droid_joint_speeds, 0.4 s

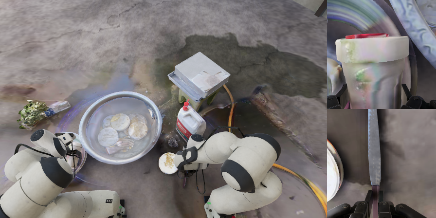R joints 6 1 31 -168 35 154 21, 198 -148 28, -29 9 -95, -30 -95 0, 12. L joints 1 -10 41 -157 4 147 43, 308 569 120, 3 -10 -99, -8 -99 9, 77. Camera -110 9 1282, 55 -2 -84, -4 -100 0

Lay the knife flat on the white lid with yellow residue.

[0.02, -0.18, 0.00, 0.03, 0.00, -0.19, 0.14, 0.99, 0.12, -0.32, -0.27, 0.10, 0.05, -0.38, -0.18, 0.58]
